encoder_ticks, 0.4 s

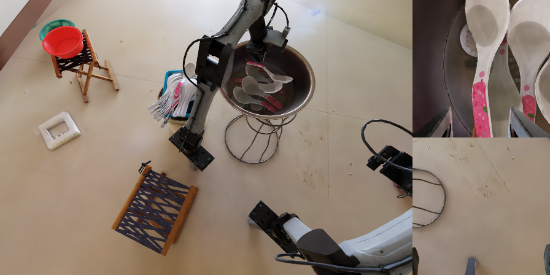R joints -14 76 97 -84 -5 -12, 270 -279 669, 45 -1 -89, 0 -100 1, 98. L joints 10 122 128 -86 23 83, 443 244 572, 24 -35 -91, -95 -29 -13, 46. Camera -133 11 1169, 25 24 -94, 69 -72 0
1893,2917,3149,1091,1987,1907,98,2166,3434,3506,1072,2309,2992,46

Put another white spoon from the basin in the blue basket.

1893,2917,3149,1091,1987,1907,98,2131,3488,3459,1133,2258,2939,45
